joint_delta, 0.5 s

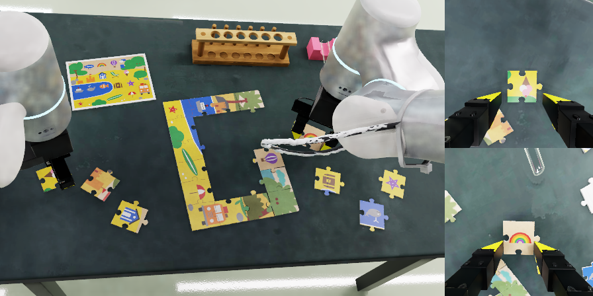R joints 49 -55 -36 106 -12 43 61, 611 -143 44, -1 0 -100, -44 -90 0, 51. L joints -18 -34 42 104 33 51 -123, 554 376 24, 0 0 -100, 91 41 0, 64. Camera 145 206 850, 48 -16 -86, -7 -99 15

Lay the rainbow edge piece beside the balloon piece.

R574401438463653539908494 L500500500500500500500501
